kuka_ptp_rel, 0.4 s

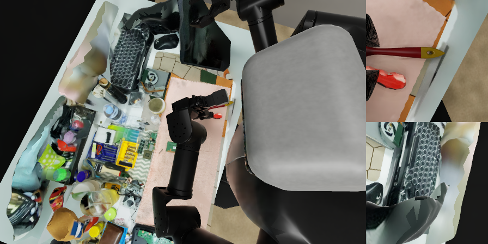R joints 3 -7 -48 -129 32 46 93, 376 -454 228, 76 29 -58, 37 -93 1, 92. L joints -34 11 -78 -103 -30 25 -80, 167 -170 58, -37 -35 -86, -56 82 -9, 27. Camera 208 84 866, 7 -19 -98, -94 -33 0

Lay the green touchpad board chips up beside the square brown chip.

L: PTP_REL {A1 -0.26, A2 0.52, A3 0.23, A4 0.01, A5 0.43, A6 -0.94, A7 -0.14}
L: GRIP(61.6)
